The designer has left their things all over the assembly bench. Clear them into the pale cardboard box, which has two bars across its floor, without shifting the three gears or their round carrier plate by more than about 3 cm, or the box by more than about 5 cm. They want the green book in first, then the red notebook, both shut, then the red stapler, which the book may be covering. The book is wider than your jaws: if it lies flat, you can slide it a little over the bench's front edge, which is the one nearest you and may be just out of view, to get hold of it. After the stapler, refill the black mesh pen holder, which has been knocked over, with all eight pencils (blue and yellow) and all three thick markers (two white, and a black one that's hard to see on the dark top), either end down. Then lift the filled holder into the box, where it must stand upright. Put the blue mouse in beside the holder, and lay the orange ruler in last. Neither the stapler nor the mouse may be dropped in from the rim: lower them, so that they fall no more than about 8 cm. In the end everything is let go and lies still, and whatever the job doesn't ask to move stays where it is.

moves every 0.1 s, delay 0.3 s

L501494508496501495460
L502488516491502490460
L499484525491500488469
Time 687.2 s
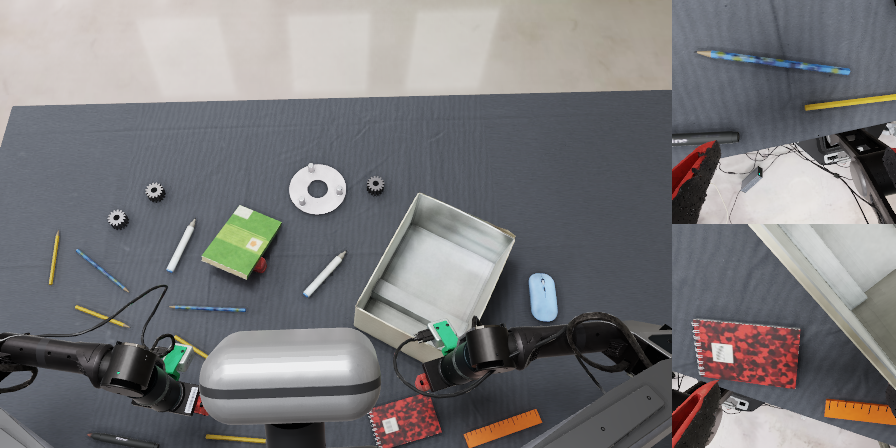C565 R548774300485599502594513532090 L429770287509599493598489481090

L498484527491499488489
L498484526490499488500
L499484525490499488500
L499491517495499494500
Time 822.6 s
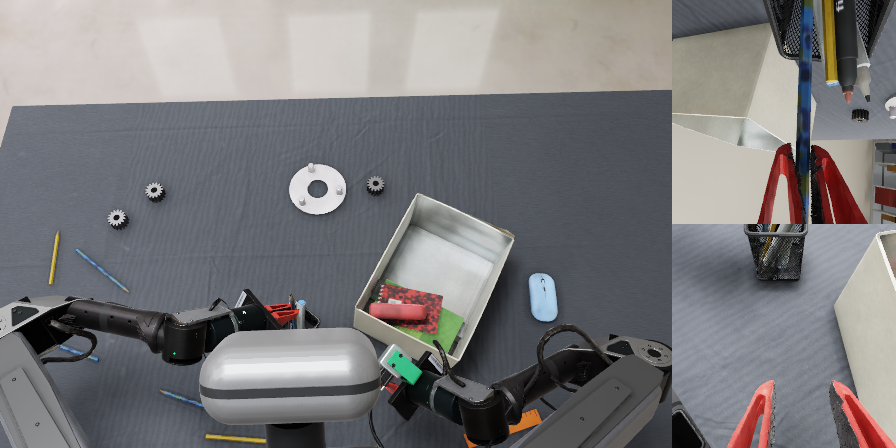C565 R522762301450576540562499579030 L479756329562568539436516575006

L495519501
L495520500
L495520500
L495519500
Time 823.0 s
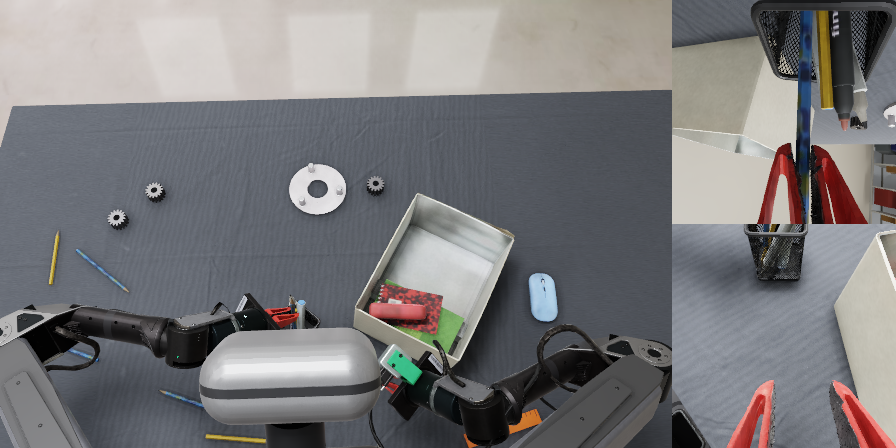C565 R522762301450576540562499579030 L479761328562568539436515575006

L495519500
L496515500
L496512501
L496509502
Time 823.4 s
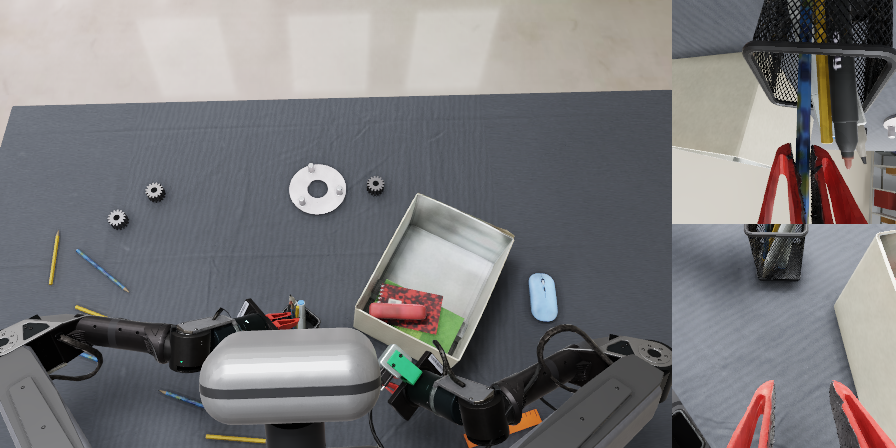C565 R522762301450576540562499579030 L479767328562568539436516575006

L496506502500499501516
L496504502500499501516
L496503502500499501513
L496503502
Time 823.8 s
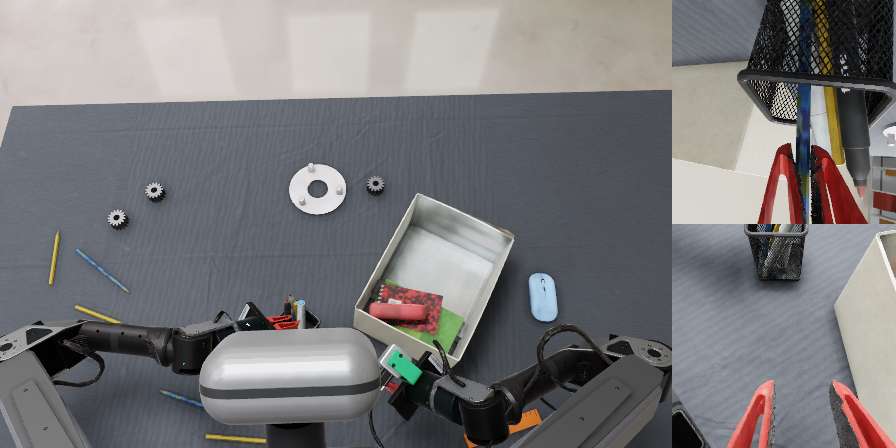C565 R522762301450576540562499579030 L478771328562568539435516575007

L496503502
L496502502
L497502502
L499501501
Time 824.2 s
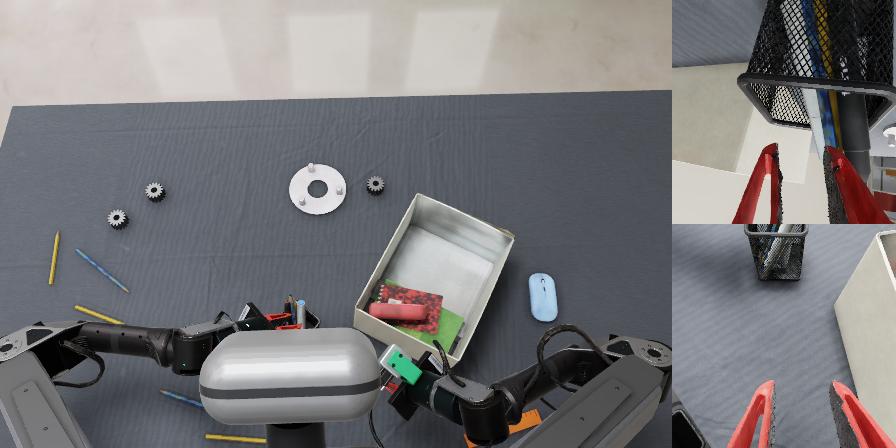C565 R522762301450576540562499579030 L478771327562568539435516575021

hold
L491478494500500500510
L482457489500500500510
L485463494502500500506
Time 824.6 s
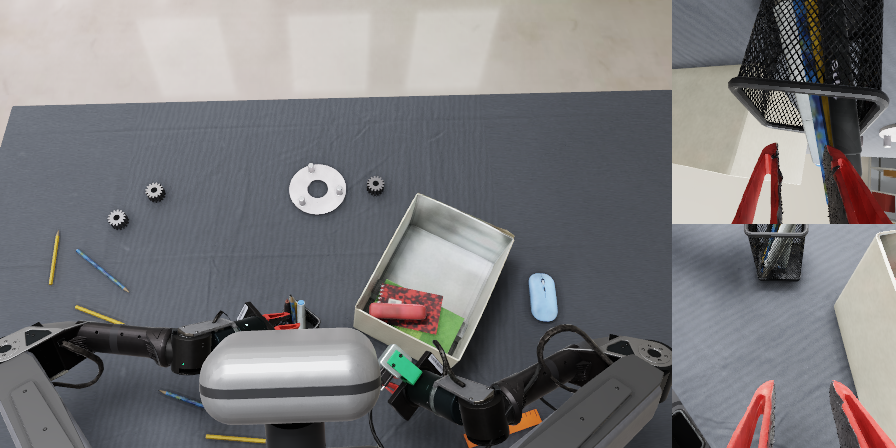C565 R522762301450576540562499579030 L477772328561569540435515574021

L492482503
L498497502
hold
hold
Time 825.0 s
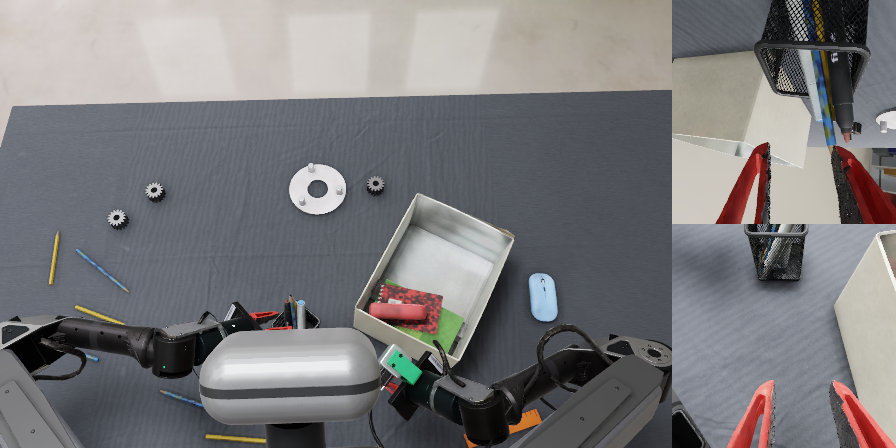C565 R522762301450576540562499579030 L473761325561569539435515574031

L499502497498499500500
L495509492492497499500
L489520483483495498500
L483530475475491497500
L476537469468487497500
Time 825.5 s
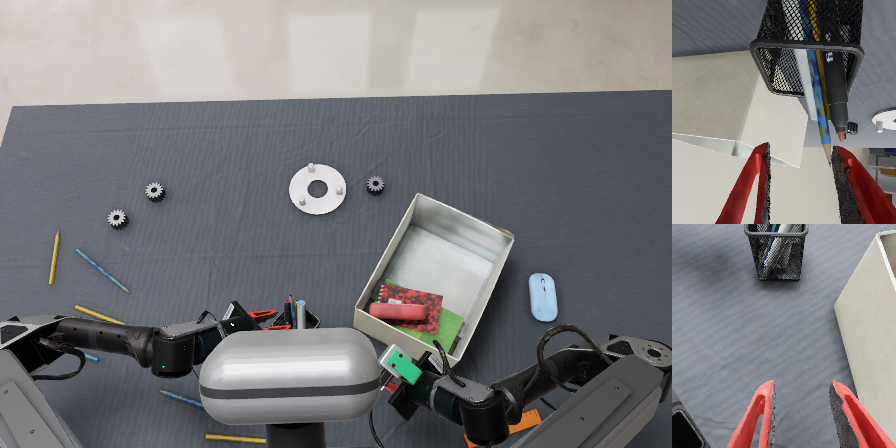C565 R522762301450576540562499579030 L473762325561569539434517573031

L473539462462483496500
L470538457458479496500
L469535453455475496500
L469530452452472496500
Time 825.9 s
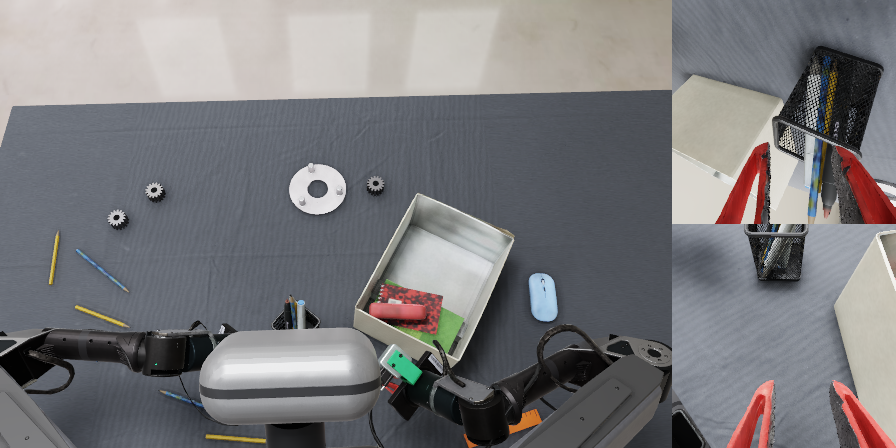C565 R522762301450576540562499579030 L467772314562576520428545552031

L469524454452469496500
L469519460453466497500
L469516465454465498500
L469514472456465500500
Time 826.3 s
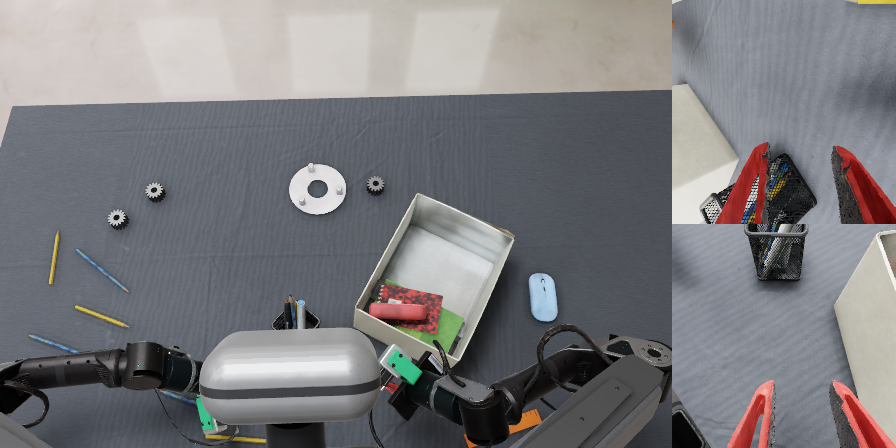C565 R522762301450576540562499579030 L458783295567573493426567489031

L470512478460466501500
L471511483465468502500
L472511487470471503500
L474510491476476503500
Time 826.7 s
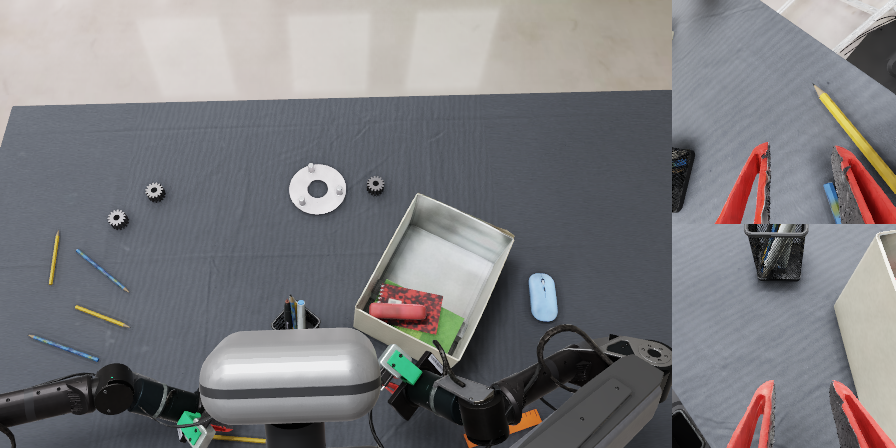C565 R522762301450576540562499579030 L449787283578561485452542423031

L479508494483482502500
L486506496489488502500
L493504497495495501500
L498502499
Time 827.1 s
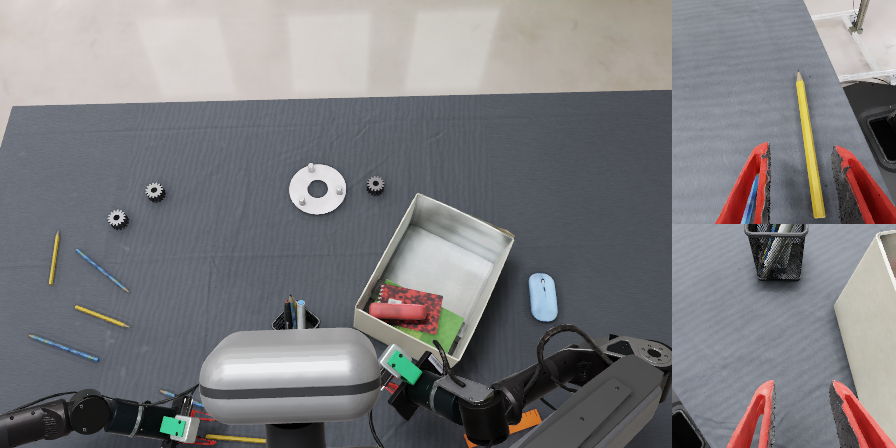C565 R522762301450576540562499579030 L440790278582557492485507401031

hold
hold
hold
L502506500
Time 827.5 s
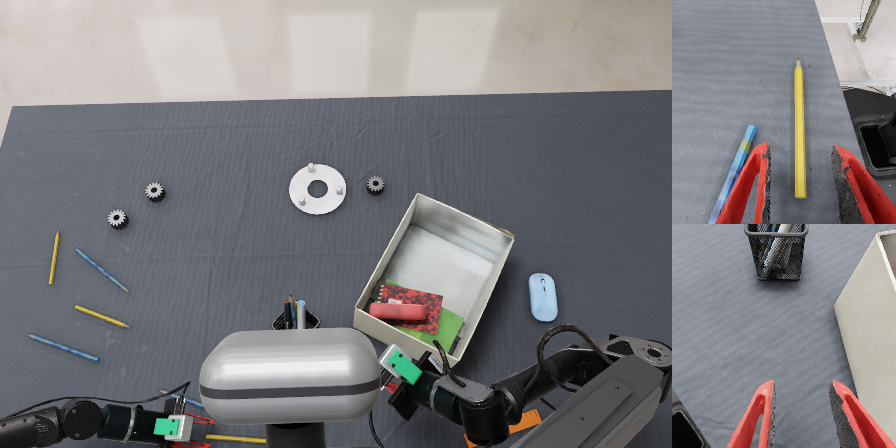C565 R522762301450576540562499579030 L438791277582557493492500400031

L505511499
L508514497
L511513497
L512513497
L511513497
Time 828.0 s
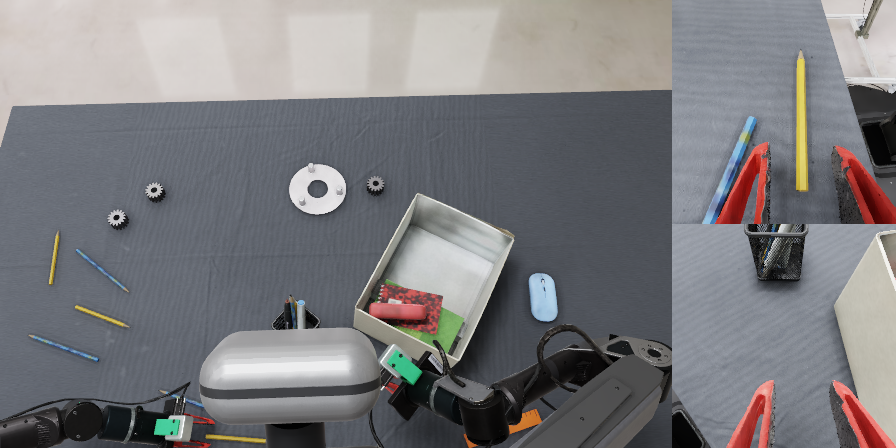C565 R522762301450576540562499579030 L437794277581558494493501400031

L511514497
L510514498
L508510499
L507506499
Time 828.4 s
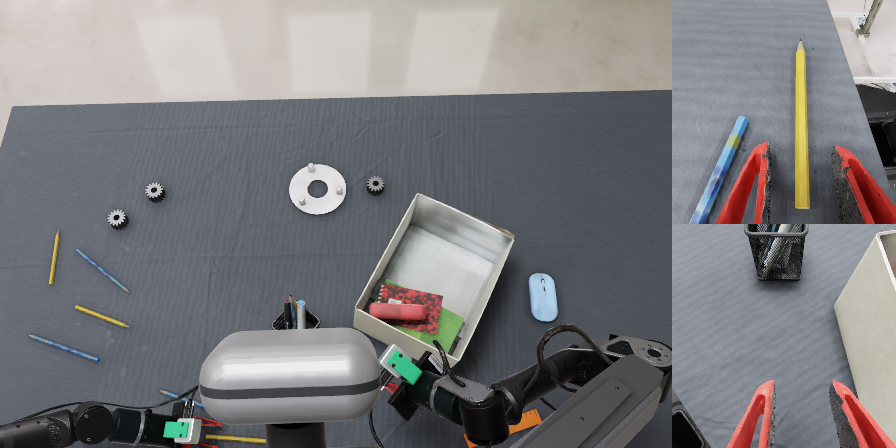C565 R522762301450576540562499579030 L440799277581558494493501400031

L504504499500500500469
L502504499500500500469
L501504496499501500482
L500504495498501501494
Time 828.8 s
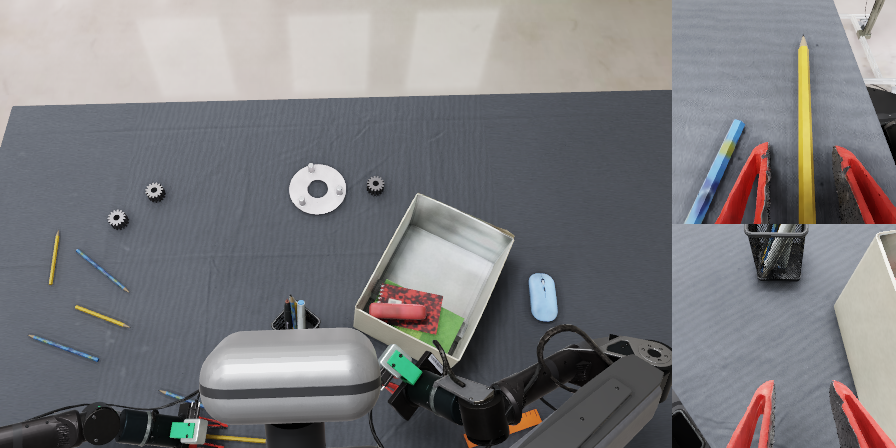C565 R522762301450576540562499579030 L442802277582557495493501400024

L500504495499501501494
L500504495500502501494
L500480495
L500455495
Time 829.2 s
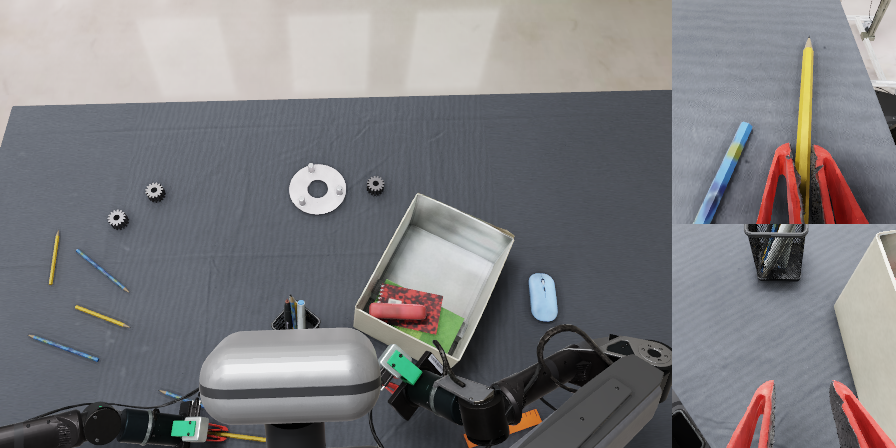C565 R522762301450576540562499579030 L443802278582557496495501400007

L510448514506507499494
L517458534513513500494
L527463544516516499494
L535460544517517498494
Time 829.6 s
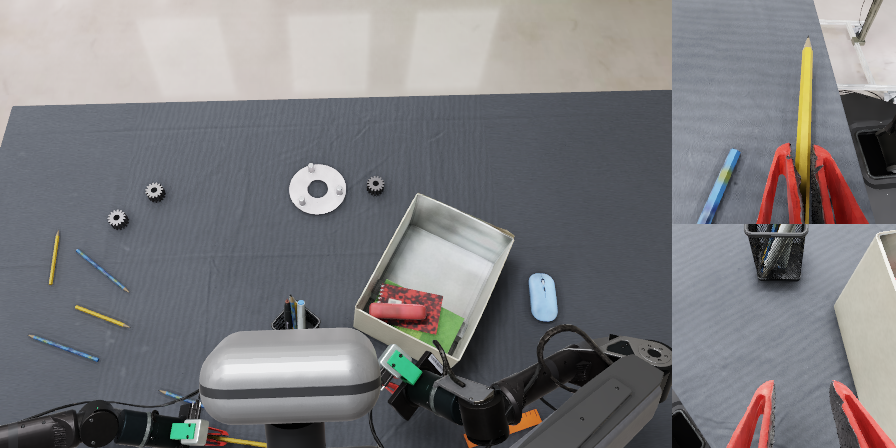C565 R522762301450576540562499579030 L444793276582557492491499400007

L535460543516517498494
L535460542516518497494
L535461543516518498494
L534462543515518499494
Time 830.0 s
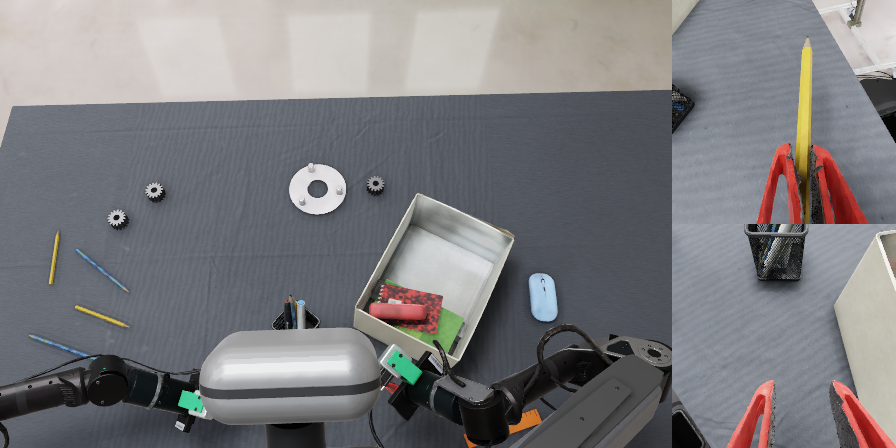C565 R522762301450576540562499579030 L451780290579561487473515405007

L524474527510512499494
L513487512505505499494
L504497501
hold
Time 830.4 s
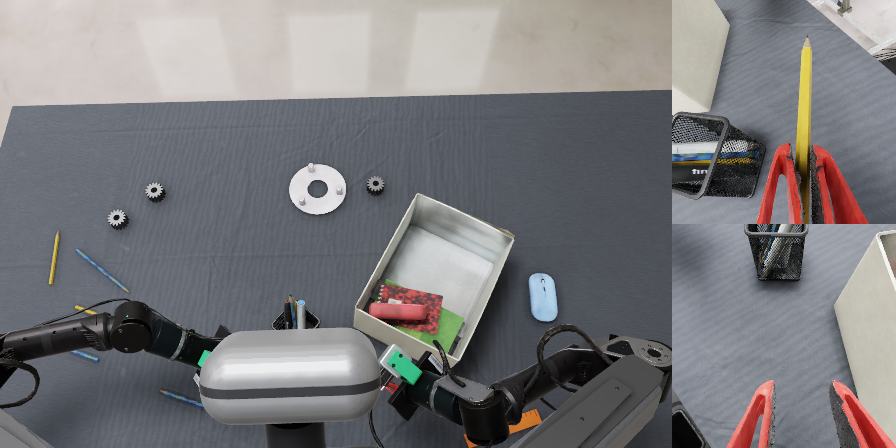C565 R522762301450576540562499579030 L462767305576562481454531417007

hold
L502499500504504501494
L507497502515515504494
L515492507529528508494
L523485515540539511494
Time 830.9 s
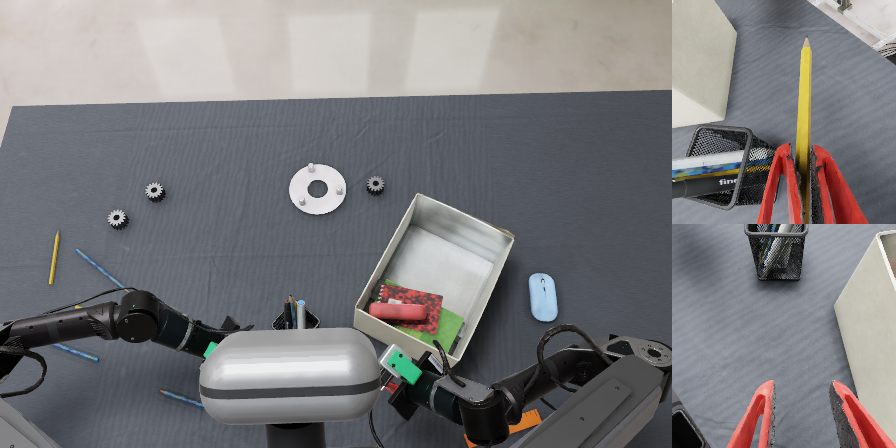C565 R522762301450576540562499579030 L463765306575563481451534419007

L528477525548546514494
L530469536553547517494
L532459540553543518494
L532454538548537517494
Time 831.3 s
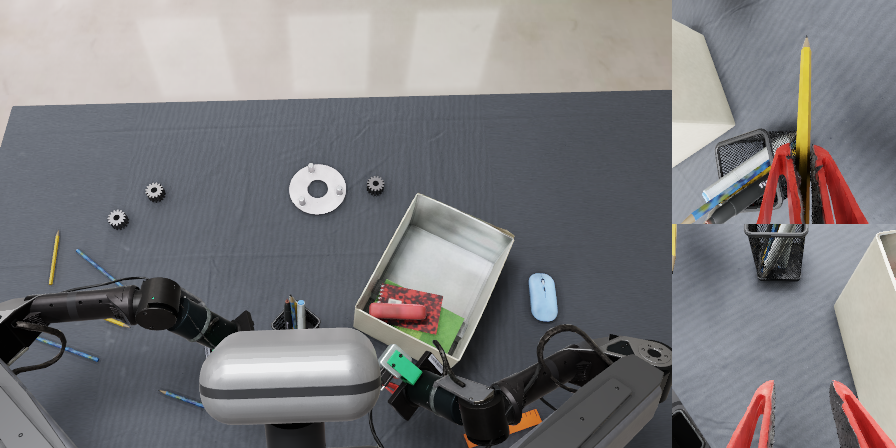C565 R522762301450576540562499579030 L466764311556581484421548463007

L530456529539528514494
L522468517525517509494
L513484504511509504494
L506495499503503501494
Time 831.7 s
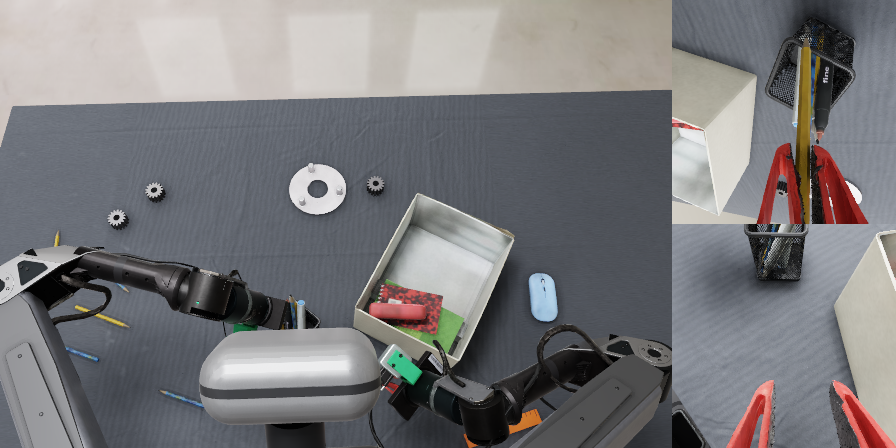C565 R522762301450576540562499579030 L474750328531593520409523536007

L502499498
L502500498
L502500498
L502500498
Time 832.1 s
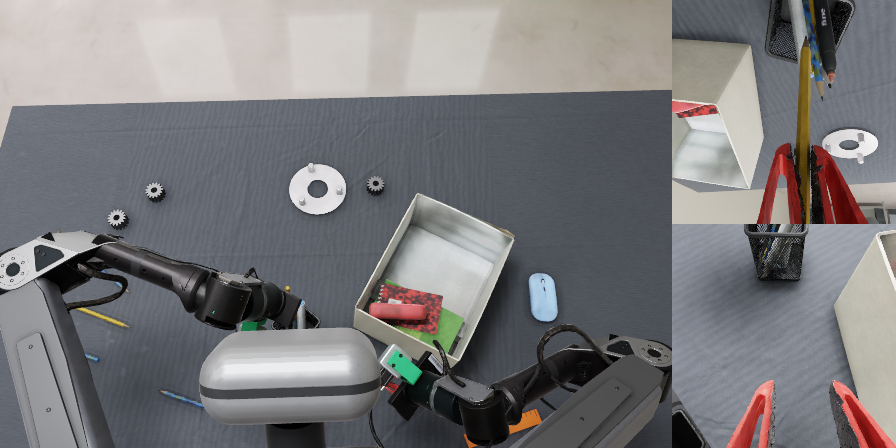C565 R522762301450576540562499579030 L478744331528591531413511548007

hold
hold
hold
hold
L500506500
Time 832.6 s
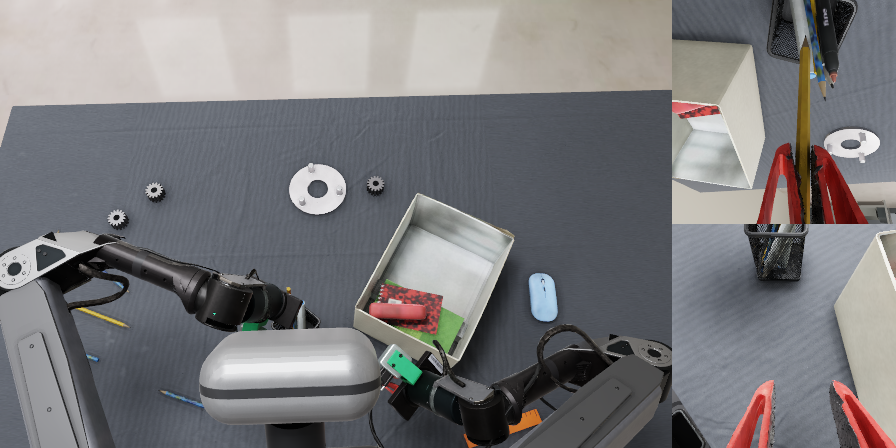C565 R522762301450576540562499579030 L478744331529591531413511548007

L500512499
L499517496
L499518495
L499518496
L499517497
L499513497
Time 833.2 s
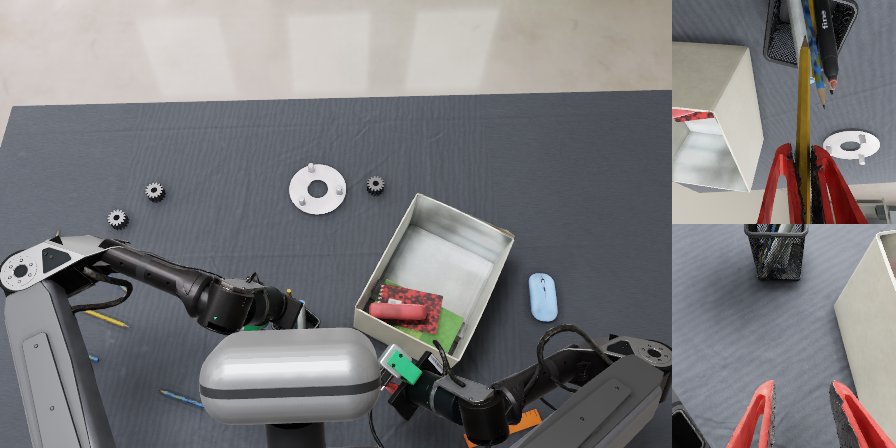C565 R522762301450576540562499579030 L478748331529590533413510548006

L499513497
L499514497
L499517496
L499518496
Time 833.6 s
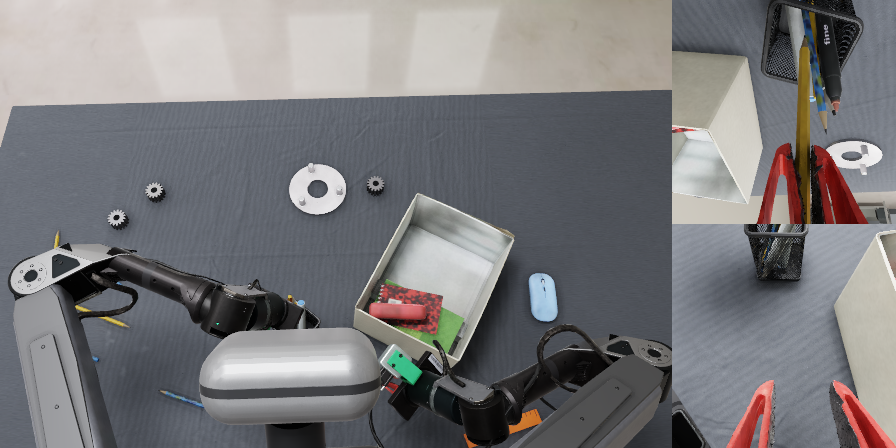C565 R522762301450576540562499579030 L478753330529590532413510548006

L499518496
L498518497
L498513498
L498514498
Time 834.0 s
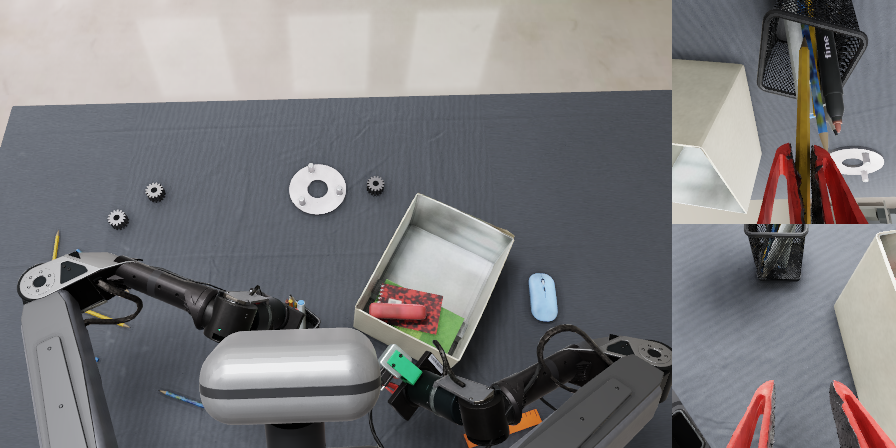C565 R522762301450576540562499579030 L478759329529590532413510548006

L498515499
L498518498
L497519498
L497519498
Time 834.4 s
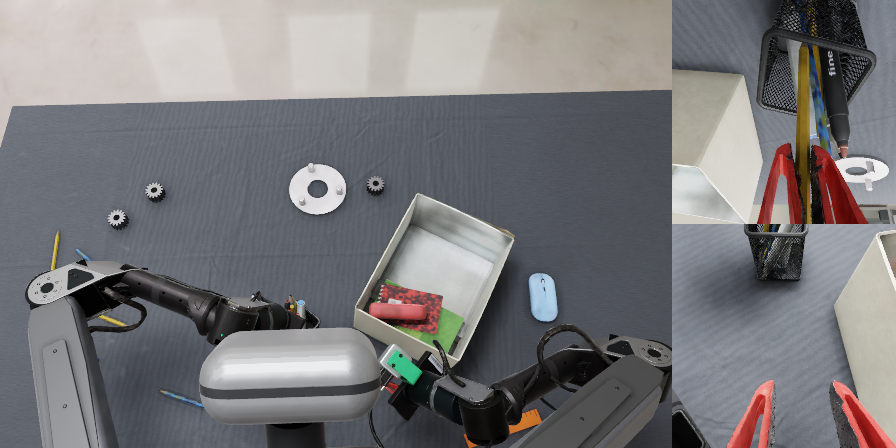C565 R522762301450576540562499579030 L478763328529590532414510549006

L496519498
L496514499
L495510500
L496507502
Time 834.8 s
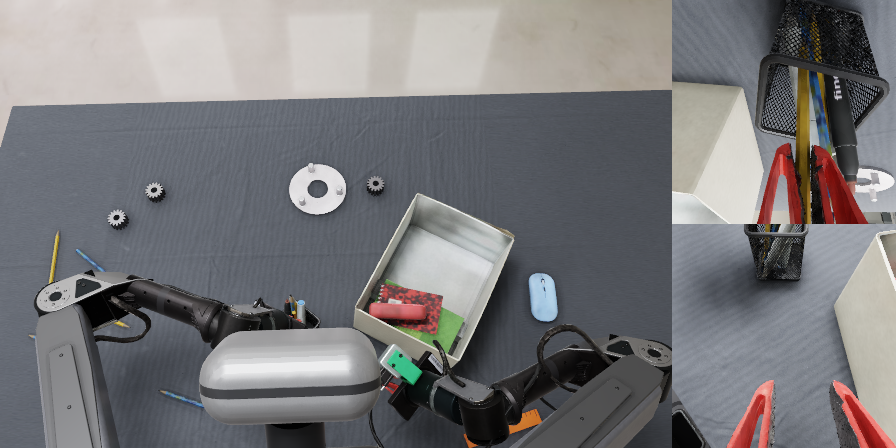C565 R522762301450576540562499579030 L479769327530590532414511550006

L496505503500499501516
L496504502500499501516
L496502502500499500512
L497502502
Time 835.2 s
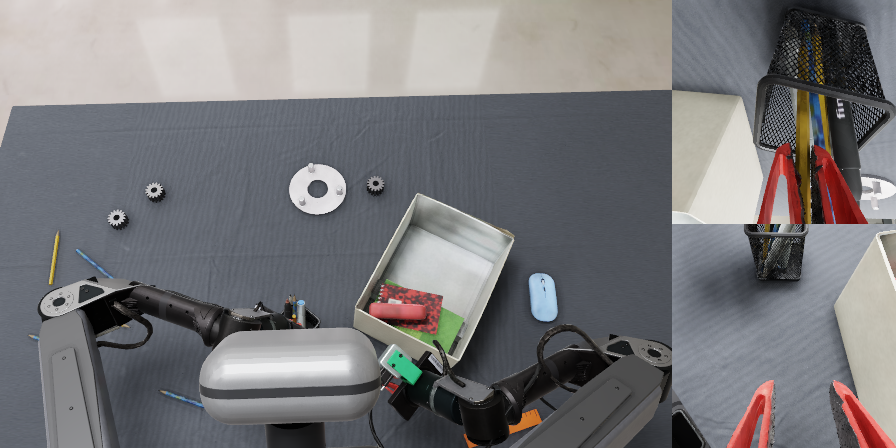C565 R522762301450576540562499579030 L479772326529590531414511550008

L492478498500500501511
L489455493500500501511
L492460500502500500506
L496480507504500500500
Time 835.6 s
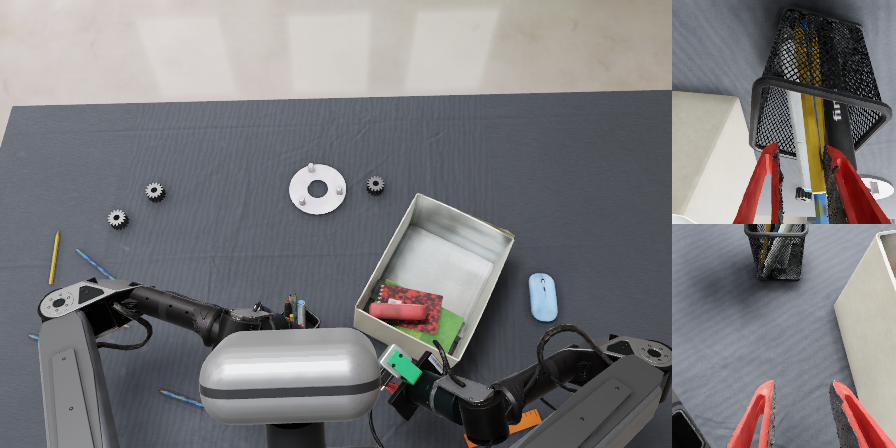C565 R522762301450576540562499579030 L478772326529591531413511549023

L498497503
hold
hold
L495504499497498499500
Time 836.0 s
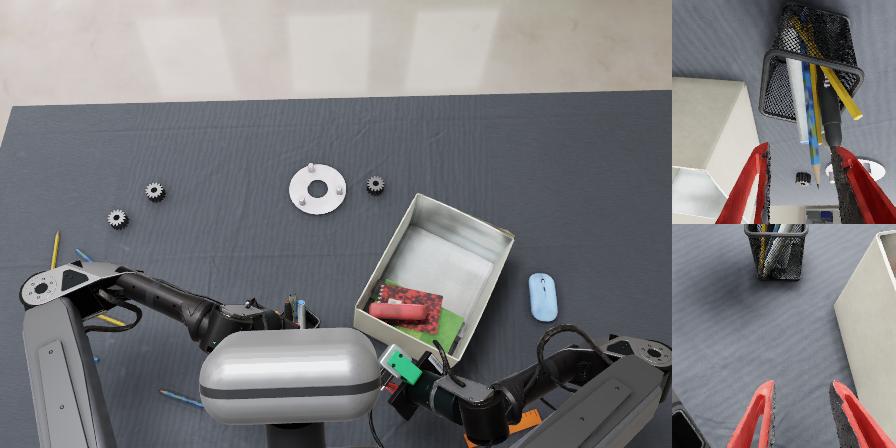C565 R522762301450576540562499579030 L476761325529590532414510549031

L482515496489491499500
L464529491479481498500
L448540487471471497500
L435546480465463497500
L427547472461455497500
